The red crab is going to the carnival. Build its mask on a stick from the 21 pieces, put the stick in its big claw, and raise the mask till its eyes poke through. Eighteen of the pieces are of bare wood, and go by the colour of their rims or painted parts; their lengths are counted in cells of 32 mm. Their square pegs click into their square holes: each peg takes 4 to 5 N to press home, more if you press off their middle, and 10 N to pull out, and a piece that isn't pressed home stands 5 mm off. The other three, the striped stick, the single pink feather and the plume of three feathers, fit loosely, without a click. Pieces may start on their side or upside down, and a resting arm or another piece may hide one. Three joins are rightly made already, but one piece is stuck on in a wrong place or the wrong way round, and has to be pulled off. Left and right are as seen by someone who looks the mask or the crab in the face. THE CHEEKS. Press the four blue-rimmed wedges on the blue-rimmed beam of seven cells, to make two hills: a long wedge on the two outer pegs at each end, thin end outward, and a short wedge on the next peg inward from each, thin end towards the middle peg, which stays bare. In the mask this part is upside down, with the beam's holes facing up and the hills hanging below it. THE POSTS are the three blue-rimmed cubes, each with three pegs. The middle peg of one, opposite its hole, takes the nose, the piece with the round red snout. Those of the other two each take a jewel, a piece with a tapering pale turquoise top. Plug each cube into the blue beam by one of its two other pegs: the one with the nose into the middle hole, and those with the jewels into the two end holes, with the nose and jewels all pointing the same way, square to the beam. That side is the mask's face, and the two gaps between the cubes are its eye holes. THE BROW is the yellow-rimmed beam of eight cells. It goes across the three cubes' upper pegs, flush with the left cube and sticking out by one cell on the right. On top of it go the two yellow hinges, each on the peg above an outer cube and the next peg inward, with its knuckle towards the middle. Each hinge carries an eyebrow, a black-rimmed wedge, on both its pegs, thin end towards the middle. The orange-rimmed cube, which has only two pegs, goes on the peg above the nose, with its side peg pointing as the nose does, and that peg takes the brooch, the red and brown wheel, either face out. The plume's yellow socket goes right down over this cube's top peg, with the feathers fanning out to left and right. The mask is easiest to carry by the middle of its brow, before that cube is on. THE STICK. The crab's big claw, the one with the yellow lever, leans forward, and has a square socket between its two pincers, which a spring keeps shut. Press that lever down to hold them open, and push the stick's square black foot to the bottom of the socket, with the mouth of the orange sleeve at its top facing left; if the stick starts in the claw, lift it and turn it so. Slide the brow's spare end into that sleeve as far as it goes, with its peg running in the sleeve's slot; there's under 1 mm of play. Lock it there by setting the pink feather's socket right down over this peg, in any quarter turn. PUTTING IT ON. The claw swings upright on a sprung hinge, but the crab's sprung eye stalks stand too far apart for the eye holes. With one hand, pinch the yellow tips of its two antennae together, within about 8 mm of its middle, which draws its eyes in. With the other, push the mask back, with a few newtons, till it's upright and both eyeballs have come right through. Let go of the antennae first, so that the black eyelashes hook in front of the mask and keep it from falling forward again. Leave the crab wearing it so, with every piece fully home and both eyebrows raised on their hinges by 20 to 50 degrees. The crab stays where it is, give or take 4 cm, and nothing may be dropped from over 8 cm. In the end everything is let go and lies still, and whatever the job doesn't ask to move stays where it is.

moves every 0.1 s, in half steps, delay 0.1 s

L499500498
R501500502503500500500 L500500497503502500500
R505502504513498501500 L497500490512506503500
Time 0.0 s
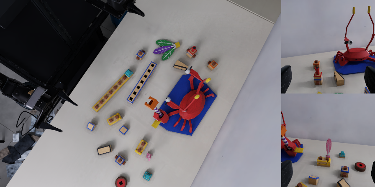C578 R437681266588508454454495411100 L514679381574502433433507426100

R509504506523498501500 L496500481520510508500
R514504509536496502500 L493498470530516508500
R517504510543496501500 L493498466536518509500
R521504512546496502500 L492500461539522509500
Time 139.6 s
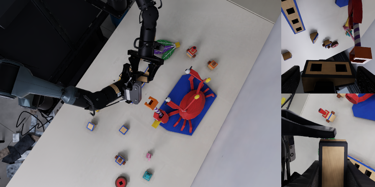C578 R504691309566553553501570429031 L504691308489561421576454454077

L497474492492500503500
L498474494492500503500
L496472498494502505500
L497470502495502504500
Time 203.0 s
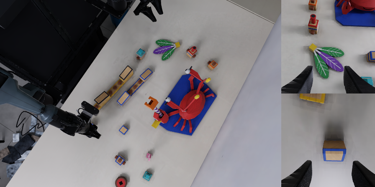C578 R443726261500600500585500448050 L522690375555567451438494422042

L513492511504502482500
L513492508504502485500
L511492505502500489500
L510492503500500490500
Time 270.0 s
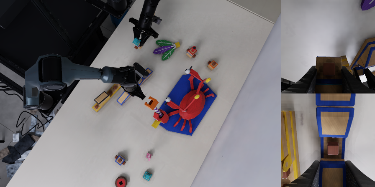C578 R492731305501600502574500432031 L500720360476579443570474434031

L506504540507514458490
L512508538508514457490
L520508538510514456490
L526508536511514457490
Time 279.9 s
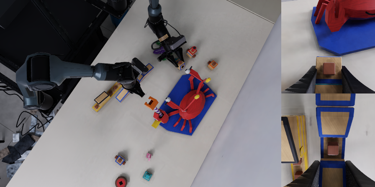C578 R492716307508600506571499429031 L551730336554544429421500439031

R496424515519522486490 L497506502
R495432513518522487490 L497506502
R489432515523526488490 L498506501
R483432517526530489490 L498506501
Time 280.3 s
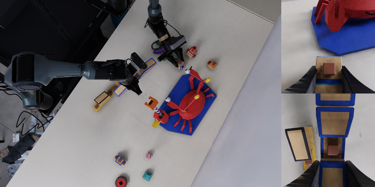C578 R492706309515598513564501423031 L551730336554544429421500439031

R478436521531534492490 L498506501
R480440524533536494490 L497506502
R482454523534536500490 L497506502
R482466523534536503490 L498506501
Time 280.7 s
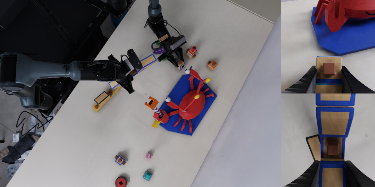C578 R488696313522594525549511414031 L551730336554544429421500439031

R482474523535536504490 L498506501
R482478523535536507490 L498506501
R487480519536536509490 L497506502
R491482519534536510490 L498506501
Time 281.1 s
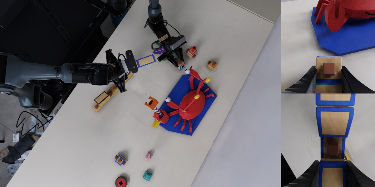C578 R485692317523590537531529410031 L551730336554544429421500439031

R491484519534536510490 L498506501
R493484517533536511490 L497506502
R493484515533536511490 L498506501503500500514
R495484513534536513490 L498506501503500500512
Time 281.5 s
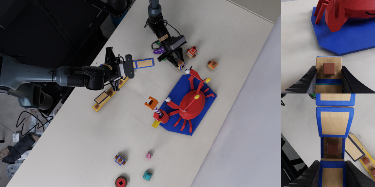C578 R482690320525584548511547412031 L551730336554544429421500439032

R497484512534536513490 L498504504503500500510
R497484512532536514490 L504480499495500496500
R498484511532536514490 L502462503491500491500
R500484510532536514490 L497456510491500491500
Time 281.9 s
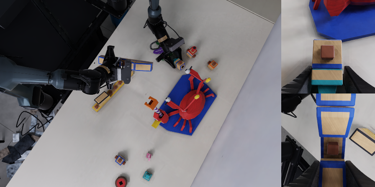C578 R480688323528577558487562423031 L549736338552551431421499439042

R501484509533534515490 L487440519489502491500
R502484506533534515490 L482426523486504488500
R504482505533534515490 L475404510482510481500
R502484503530532515490 L472386495477516475500
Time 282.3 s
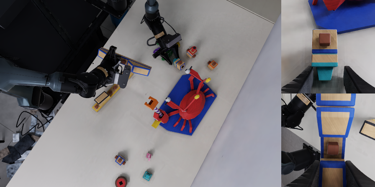C578 R480687325531570564470571437031 L544733342551552431420499440042

R504486502523524511490 L481396487478516476500
R504488499521522509490 L480394480477520475500
R504488499521524509490 L476390478476522473500
R503488498521524509490 L471388477475522471500
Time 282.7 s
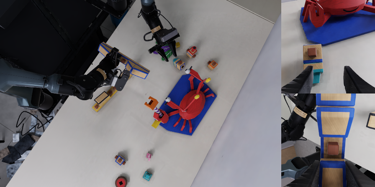C578 R480685326535564568457576451031 L539723341547544424414502448042

R505486496523524511490 L465386478475524471500
R505486496524524512490 L459386480476526470500
R505488496523522511490 L460392482477524472500
R505488496524524512490 L452394485476526470509
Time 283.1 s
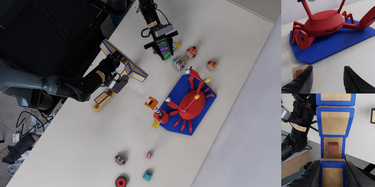C578 R481683326540558571445577467031 L532710337539533414408509462042

R505486494524526512490 L447394489476528470509
R505486494523522511490 L451402491477524472500
R504486492524524512490 L445404492479526471500
R506486491527526513490 L438406493478530469500
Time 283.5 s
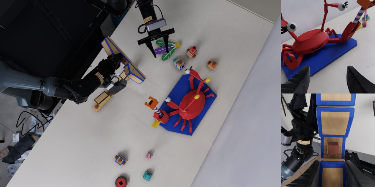C578 R481682325545553572437576483031 L524700336530525408405517474051

R504488492523522511490 L447416494480526472500
R507488490525524511490 L439420494482530471500
R506486488529526513490 L432420495483534470500
R507486485532530517490 L425422495484538467500
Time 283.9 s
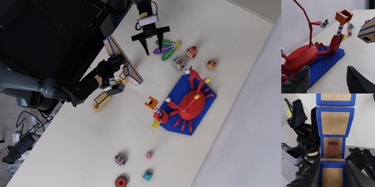C578 R482681324549548573431572499031 L516693335519519404405527486051

R508484484534532517490 L424426493485542466500
R508486484530528515490 L428434493485542466500
R508488484527524513490 L431438493487544468500
R505490487519518509490 L436446497489542468500
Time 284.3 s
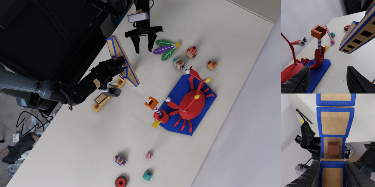C578 R483679322556541572426564522031 L504688334500517401409541507051

R503492490513512505490 L443452499491540470500
R501494494508508501490 L457456502491530477500
R499494496506504501490 L463460500490526480500
R500496497 L467462499491522484500
